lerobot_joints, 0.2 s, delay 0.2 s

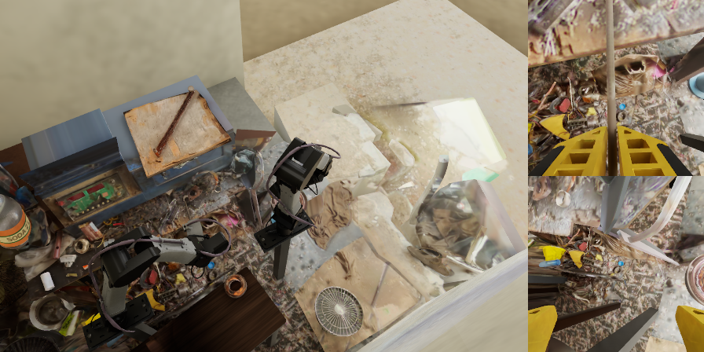R joints -66 87 33 -58 -39 -82, 145 -376 64, 45 53 -71, 27 -85 -46, 94. L joints -86 115 54 -21 -40 -72, 132 -17 9, 66 -7 -75, -17 -98 -5, 7. Camera -398 6 1256, 44 -26 -86, -50 -86 0
{"right_j1.pos": -66.1, "right_j2.pos": 87.4, "right_j3.pos": 32.6, "right_j4.pos": -58.2, "right_j5.pos": -38.8, "right_j6.pos": -82.2, "right_grip.pos": 100, "left_j1.pos": -86.3, "left_j2.pos": 115.2, "left_j3.pos": 54.3, "left_j4.pos": -20.6, "left_j5.pos": -40.0, "left_j6.pos": -72.1, "left_grip.pos": 7}

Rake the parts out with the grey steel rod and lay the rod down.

{"right_j1.pos": -66.1, "right_j2.pos": 87.4, "right_j3.pos": 32.6, "right_j4.pos": -58.2, "right_j5.pos": -38.8, "right_j6.pos": -82.2, "right_grip.pos": 100, "left_j1.pos": -90.4, "left_j2.pos": 120.3, "left_j3.pos": 59.4, "left_j4.pos": -23.6, "left_j5.pos": -40.4, "left_j6.pos": -76.2, "left_grip.pos": 0}
